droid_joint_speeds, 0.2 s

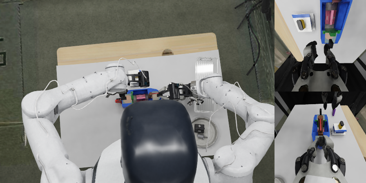R joints -42 -47 -3 -62 -73 -36 -43, 321 -96 99, -1 94 -34, 100 1 -1, 11. L joints 18 -67 11 -84 33 -20 -59, 360 64 120, 0 -10 -100, -100 -1 0, 22. Camera 93 29 1625, 16 -1 -99, -9 -100 0

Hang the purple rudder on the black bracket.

[0.00, 0.00, 0.00, 0.00, 0.00, 0.00, 0.00, 1.00, -0.09, -0.16, 0.10, 0.43, -0.09, -0.23, -0.29, 0.82]
